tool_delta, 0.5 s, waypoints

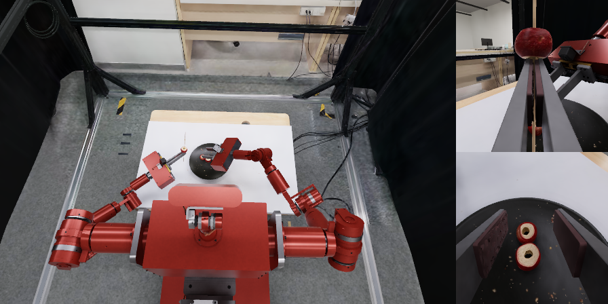R -86 1185 653, -74 57 36, 44 0 90, 40. L -190 1110 608, 81 -17 55, 56 -1 -83, 1. Camera 1257, 1 87 49, 100 -2 0

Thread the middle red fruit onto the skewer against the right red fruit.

R481497505500501500501 L500500500500500500499
